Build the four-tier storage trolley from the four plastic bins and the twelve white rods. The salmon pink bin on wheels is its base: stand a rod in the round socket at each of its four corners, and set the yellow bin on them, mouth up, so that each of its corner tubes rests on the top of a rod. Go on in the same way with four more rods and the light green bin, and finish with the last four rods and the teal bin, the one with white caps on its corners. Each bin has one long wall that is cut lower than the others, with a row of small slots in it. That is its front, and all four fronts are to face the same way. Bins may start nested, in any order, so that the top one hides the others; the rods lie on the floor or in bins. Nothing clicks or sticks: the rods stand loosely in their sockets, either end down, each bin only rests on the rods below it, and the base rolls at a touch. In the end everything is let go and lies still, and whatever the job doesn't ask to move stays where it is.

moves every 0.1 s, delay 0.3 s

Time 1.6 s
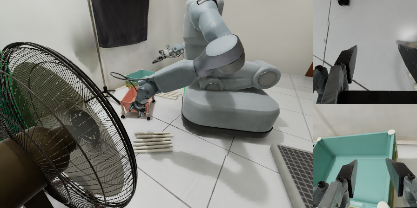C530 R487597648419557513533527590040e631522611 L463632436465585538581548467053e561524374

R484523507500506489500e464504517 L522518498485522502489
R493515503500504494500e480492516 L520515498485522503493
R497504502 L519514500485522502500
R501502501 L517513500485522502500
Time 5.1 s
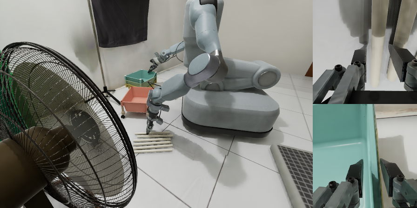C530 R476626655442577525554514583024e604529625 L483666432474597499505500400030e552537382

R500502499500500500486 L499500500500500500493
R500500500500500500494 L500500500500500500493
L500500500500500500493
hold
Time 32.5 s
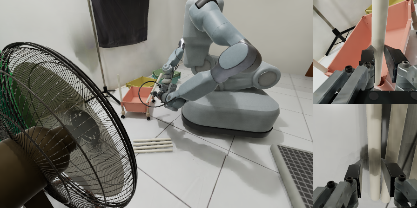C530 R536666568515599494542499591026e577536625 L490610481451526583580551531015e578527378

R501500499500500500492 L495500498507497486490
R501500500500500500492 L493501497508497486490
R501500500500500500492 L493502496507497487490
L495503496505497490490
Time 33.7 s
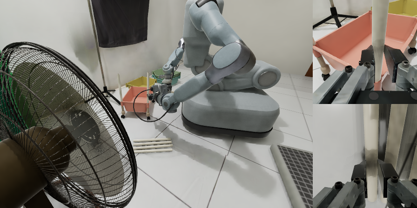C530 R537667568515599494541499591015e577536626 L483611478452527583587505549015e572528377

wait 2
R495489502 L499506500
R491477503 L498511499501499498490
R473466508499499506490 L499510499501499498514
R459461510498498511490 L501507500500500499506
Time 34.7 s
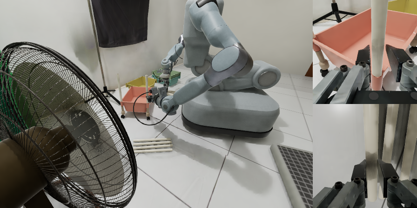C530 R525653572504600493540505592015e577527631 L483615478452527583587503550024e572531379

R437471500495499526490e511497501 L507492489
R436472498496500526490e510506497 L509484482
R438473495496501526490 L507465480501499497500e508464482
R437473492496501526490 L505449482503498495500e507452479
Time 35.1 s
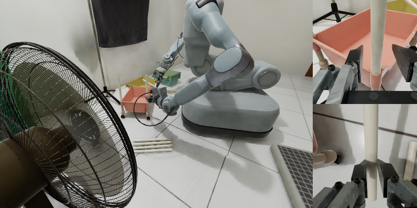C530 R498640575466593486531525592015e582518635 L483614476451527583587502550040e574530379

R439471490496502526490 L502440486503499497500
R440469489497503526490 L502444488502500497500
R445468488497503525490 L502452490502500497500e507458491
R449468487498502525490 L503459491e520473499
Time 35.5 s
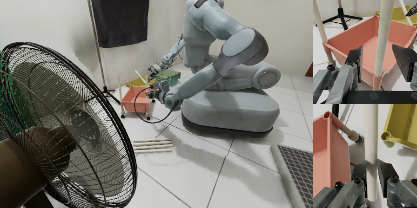C530 R471627572433572481518540590015e583523633 L485599467450527582585497553040e576516373

R456473490499503525490e496537474 L502456484502500499500
R463479491498503524490e497540469 L501450479502501499500
R476495496498503518490 L502445472501502500500
R482506500500503514490 L503440468501503501500e541480515
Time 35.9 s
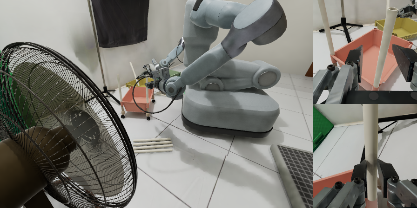C530 R448612566411541481503548588015e580535626 L485580462451527583585493553040e580499369

R491508502501502507490 L504441464501504503500e536487516
R497506502e506510489 L504443463500505505500
R499500503e509507492 L505453464499507506500
L506460467499509506500
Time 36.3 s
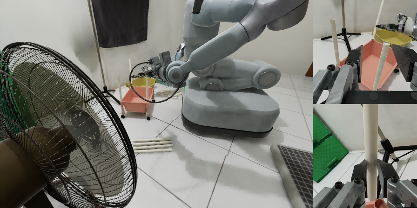C530 R438609563403517484494549587015e578547615 L486558451454524586587491549040e593489372

L506471473499508506500
L505479477499507506500e498502499
L502489488499504503500
Re505504495 L498497495
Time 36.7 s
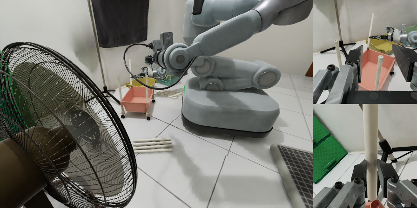C530 R438609564403516484494549587015e580550613 L489539438463520591592498538040e599487375

Re505504495
hold
hold
hold
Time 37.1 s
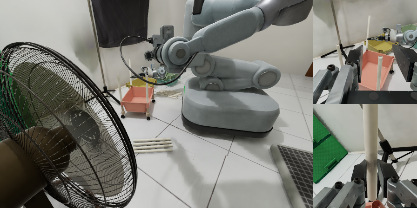C530 R438609564403516484494549587015e580550612 L490535433466520592594502534040e598488375

R502504496
R504507494499500499490
R503508494
R502507497e506508489
R501506499e507509489
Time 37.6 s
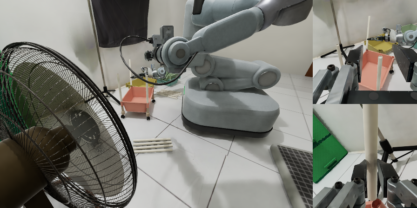C530 R438610563403516484494549587015e581551611 L490535433466520592594502534040e598488375

R501507502
R500504503501501500490
R500502503502500501490
R500501501507500502490
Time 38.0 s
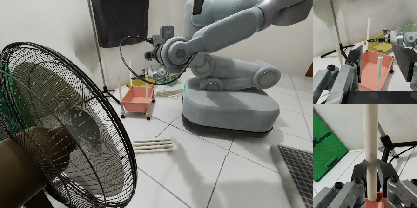C530 R439612561403517484494550587015e582553608 L490535433466520592594501534040e598487375

R500500498511499502490
R500499494513498502490e503503495
R500498493515498502490e504504494
R501500493515499502490
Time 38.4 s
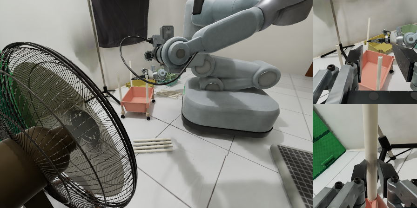C530 R439613562403516485493543590015e582554608 L490535433466520592594501534040e598487375

R501500492514498502490
R501501492511498502490
R500501493509499502490
R500503493509499501490
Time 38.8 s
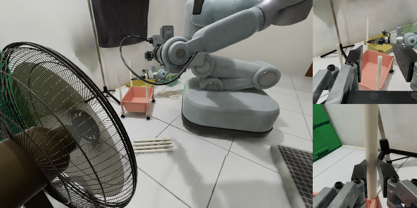C530 R439613559403516485489522597015e583555606 L490535434466520592594501534040e598487375

R501504493509499501490
R501503494508499501490e502504494
R501503497504500501490e503504494
R500502500
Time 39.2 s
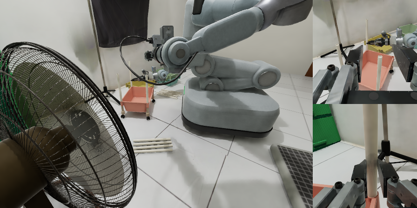C530 R439614556402516485486508599015e582555606 L490535434466520592594501534040e598487375

R500501502
hold
hold
R500506500502500500490
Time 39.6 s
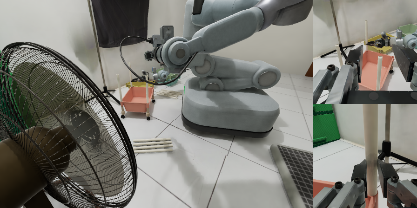C530 R439615555402516485485503599015e582556605 L490535434466520592594501534040e598487375

R500511499503500500490
R500511499502500500514
R500506500501500500505
R500502500500500500523
R501501500500500500518
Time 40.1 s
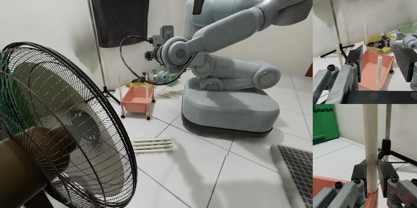C530 R440617555402516486485500599015e581557604 L490535434466520592594501534040e598487375

R503500500500500500513
R505500500
R515498503
R523496505
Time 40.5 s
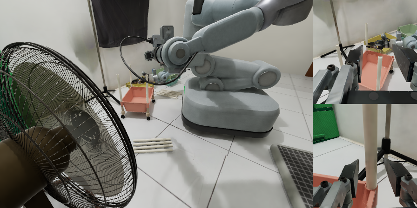C530 R440618555402516486486500599037e581557603 L490535434466520592594501534040e598487375

R538499511499501495500e533485513
R547500515497502491500e540478518
R552503516495505484500
R550504514493507479500
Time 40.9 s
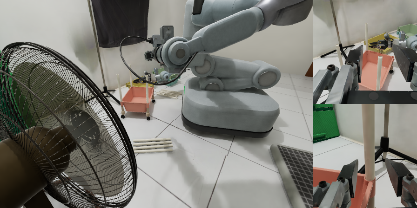C530 R447617557403517486486500599038e586554606 L490535434466520592594501534040e598487375

R551503509492506477500
R553505510493506477500
R557509509494505477496
R559513507494505477500
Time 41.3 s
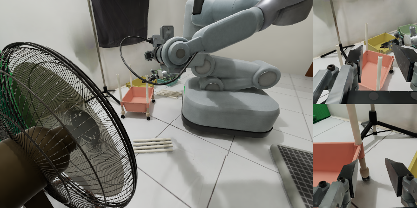C530 R468621564409541492496510599038e600542615 L490535434466520592594501534040e598487375

R560516507495506476495e515472512
R559518506496506476500e513476508
R557519506496505476500
R556521506496505476500
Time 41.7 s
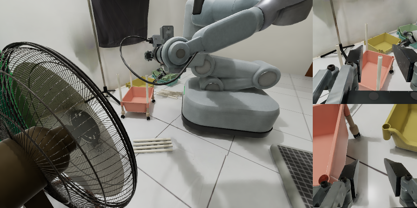C530 R492628569428569495510518598035e606528624 L490535434466520592594501534040e598487375

R551522506497506477500
R548523505498506476500
R541524505499506476500
R534524505499506477500e497523488
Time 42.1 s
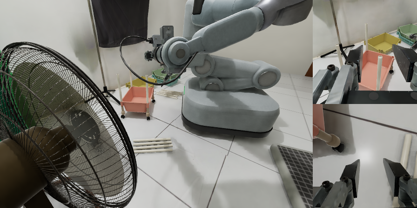C530 R517637571457590495525518595033e609522627 L490535434466520592594501534040e598487375

R526525505499507477500e490531486
R521525506500508476500
R511525505500506482500
R506526503500504488500
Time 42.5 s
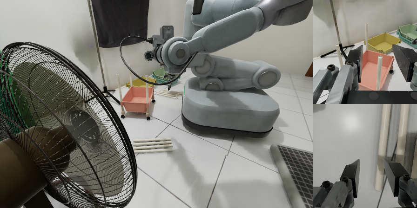C530 R535647572491599494539509592033e607527624 L490535434466520592594501534040e598487375

R504516503500502494500e483507501
R501506502e488498506
R499500503
hold
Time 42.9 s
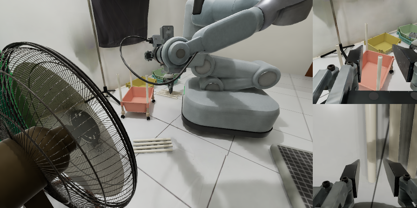C530 R540655573513599494547500588033e602538618 L490535434466520592594501534040e598487375

hold
R500508499
R501514498
R502512498
R502510499e487498506
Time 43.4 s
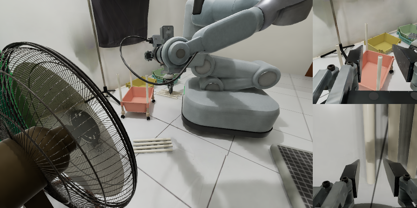C530 R540657574514599494547499588033e599538620 L490535434466520592594501534040e598487375

R500510500e484497508
R500510503
R500508501
R500507500
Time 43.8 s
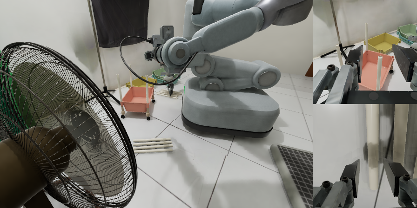C530 R541662573514599493547500588033e597539620 L490535434466520592594501534040e598487375

R500507499e490499504
R500508500e488498505
R500505502501499500493
R501503502501500500493
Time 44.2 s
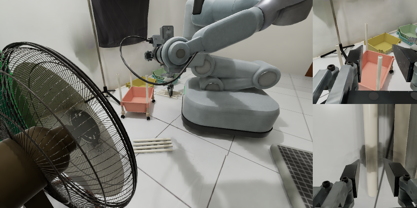C530 R541665573514599493547499588033e595539620 L490535434466520592594501534040e598487375

R500501500500500500475
R500500500500500500478e496499502
R500500499500500500486e496499502
R500500500500500500492
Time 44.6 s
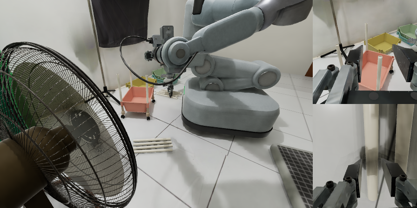C530 R541667573514599494547499588028e592539621 L490535434466520592594501534040e598487375

R500500500500500500492
R500500500500500500492
hold
hold
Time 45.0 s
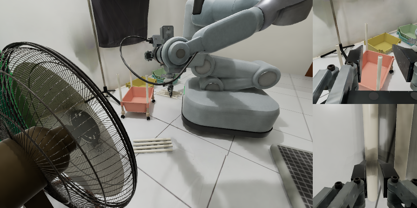C530 R541667573514599494547499588015e591538622 L490535434466520592594501534040e598487375

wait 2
R498488498499499501490
R495476496498498502490
R487465492493493509490
R482460487489488516490
R480459485487486518490
R478460480486486518490
R474461482487485518490e498461517
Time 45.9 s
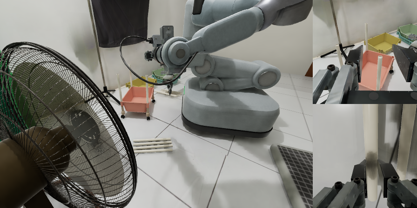C530 R537657571506599488540509591015e593530627 L490535434466520592594501534040e598487375

R473462483487485518490e496466514
R472465485486485518490
R472467487486486518490
R469470491487486518490
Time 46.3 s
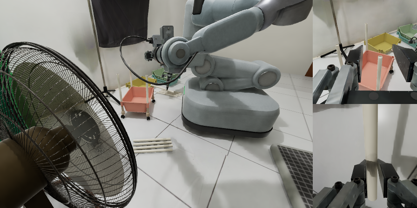C530 R526641564484593467515535593015e594514635 L490535434466520592594501534040e598487375

R467472493487486518490
R465474495487487518490
R463475495487487518490
R462476495487487517490
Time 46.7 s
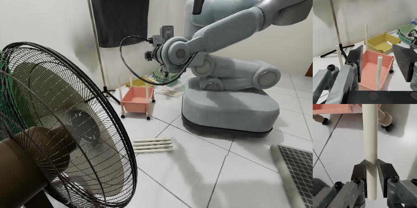C530 R515626557471577443483554582015e593508637 L490535434466520592594501534040e598487375

R460478496486487517490
R460481497486487518490
R460484499486487518490
R464489500486487517490
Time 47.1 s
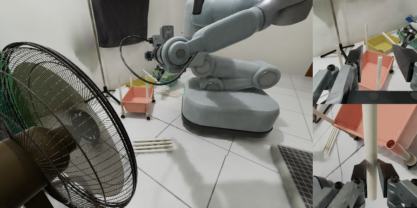C530 R501615552468555423452561563015e589515635 L490535434466520592594501534040e598487375

R468494501486488517490
R477505502489491513490e463539471
R482513504492493510490
R489511504496497505490
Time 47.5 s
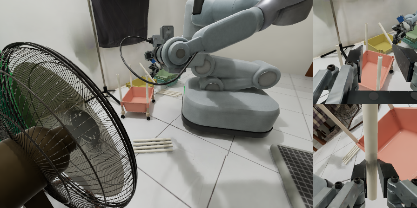C530 R488607549476528407426556536015e578532628 L490535434466520592594501534040e598487375

R492506505
R499502503
hold
hold
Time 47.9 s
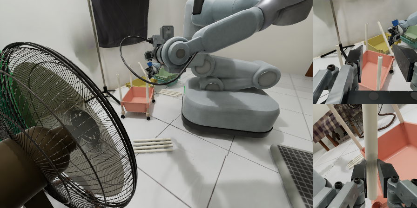C530 R482609549482515403417550524015e566543619 L490535434466520592594501534040e598487375

R505505499
R510509497501500500490
R509510497
R505507498
R500506500
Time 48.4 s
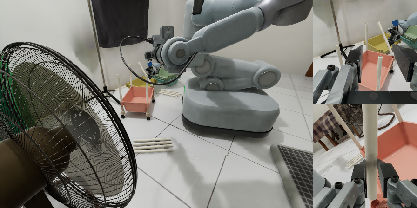C530 R483610549481516403417550524015e566543619 L490535434466520592594501534040e598487375

R500506500e494497502
R499504500500500501490e493495503
R498504501
R499502501502500506490
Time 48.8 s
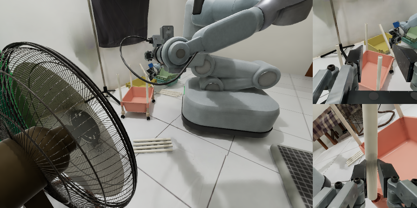C530 R485613549481516403417550524015e567544618 L490535434466520592594501534040e598487375

R501500499502499511490
R505499498503498514490
R507499498503498515490
R508499498503498516490
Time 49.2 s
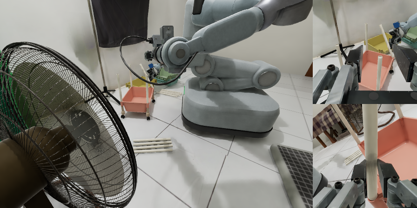C530 R485614549481516403415546524015e565543619 L490535434466520592594501534040e598487375

R508501498502498515490e504495505
R507501499502499511490e503496504
R506502499502499509490
R506502498502499509490
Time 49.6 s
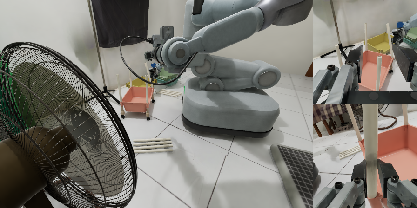C530 R488614548481516403405522522015e568542620 L490535434466520592594501534040e598487375

R506503498502499509490
R506502499501499508490
R503501500500500504490
hold
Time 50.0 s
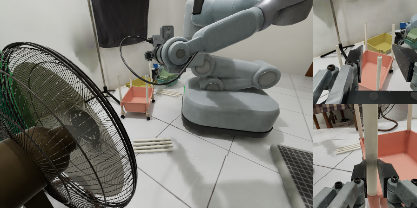C530 R490615547481516403403508521015e569542621 L490535434466520592594501534040e598487375

hold
hold
R500506500501500502490
R501512500501500503490
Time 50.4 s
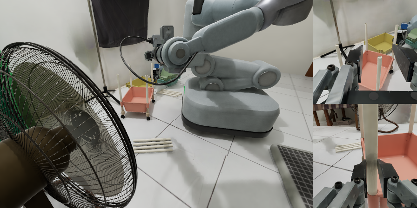C530 R491615547480516403402503520015e570542620 L490535434466520592594501534040e598487375

R501510499500500502514
R501507500500500500505
R501503501500500500523
R501501501500500500518
R501499502500500500513e504504497
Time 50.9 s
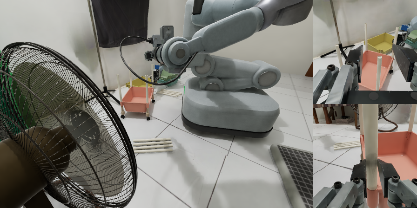C530 R492618547480516403402500520019e569543619 L490535434466520592594501534040e598487375

R501499504e505504497
R500497513
R500497523
R492502538509504496500
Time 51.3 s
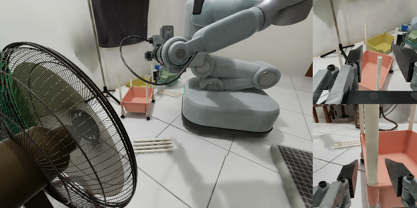C530 R492619548480516403402499520038e570544619 L490535434466520592594501534040e598487375

R485506547516507493500
R481508550520509493500
R480513547521509493500
R484518550522509494500e511479514
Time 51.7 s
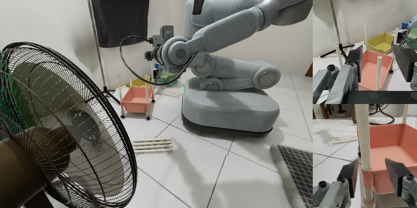C530 R491619556478521405403501522038e571542620 L490535434466520592594501534040e598487375

R486521553522510495500e511483511
R490523553521511498500
R494525553521510499500
R496525545518510501500
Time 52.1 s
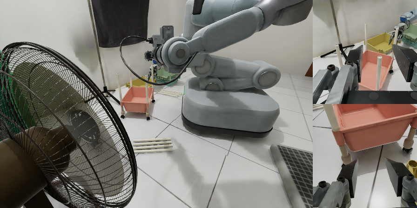C530 R483627582469555423408501538038e575530629 L490535434466520592594501534040e598487375

R495523537516510503500
R498523523510506501500
R499522512504502500500
R498514506
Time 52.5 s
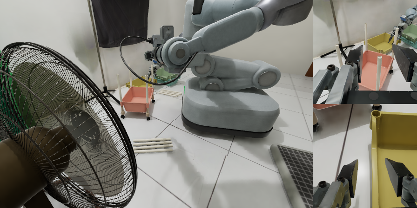C530 R479637603458574447415488551038e579525632 L490535434466520592594501534040e598487375

R499505504
R499500502
hold
hold
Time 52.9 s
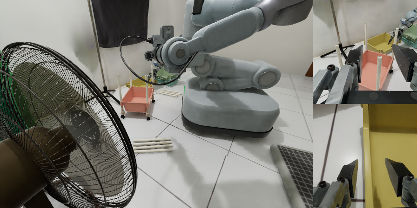C530 R479644608456577454417484553038e579527631 L490535434466520592594501534040e598487375

hold
R501508500
R502516501
R502521501
R500520503
R499512503
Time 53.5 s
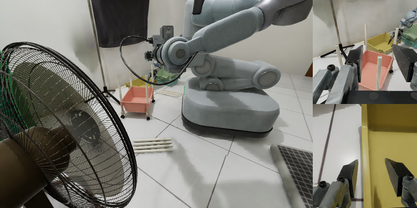C530 R478646608455577454417484553038e578528630 L490535434466520592594501534040e598487375

R499510503500500500493
R498511502500500500493
R499512500500500499494
R500508501
